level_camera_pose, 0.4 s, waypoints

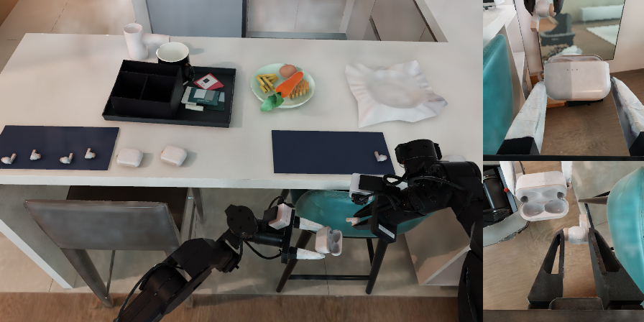R 262 681 368, -47 87 17, 30 -2 95, 23. L 192 746 353, 97 -10 -21, -21 0 -98, 60. Camera 751, 2 79 61, 100 -2 0
R565670342453587517530498595023 L548686338597490479479500402060

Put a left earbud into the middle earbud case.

R562673340455589512523499597000 L548687338598490480480500402019
